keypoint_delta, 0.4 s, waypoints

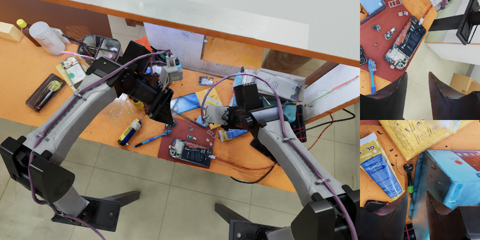R 218 698 216, -9 95 31, 6 -31 95, 25. L -34 584 182, 77 60 -23, 30 -64 -70, 29. Camera 774, 0 96 29, 100 0 0

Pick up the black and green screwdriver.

R496528502513500494513506486 L500500500501497496499503503
